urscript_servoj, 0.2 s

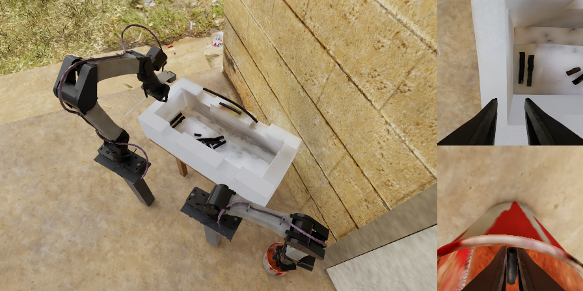R joints -83 181 84 14 -3 -27, 54 -546 97, 8 -10 -99, -82 -57 0, 11. L joints 0 82 52 -47 1 5, 283 206 551, 23 -2 -97, -10 -100 0, 30. Camera -252 -374 1401, 45 26 -85, 50 -87 0
servoj([-1.4403, 3.1611, 1.4642, 0.2376, -0.0605, -0.4693]) # right
rq_move(224) # right
servoj([0.0032, 1.4303, 0.9160, -0.8197, 0.0224, 0.0919]) # left
rq_move(169) # left

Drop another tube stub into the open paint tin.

servoj([-1.4394, 3.1901, 1.4829, 0.2370, -0.0585, -0.4701]) # right
rq_move(231) # right
rq_move(170) # left
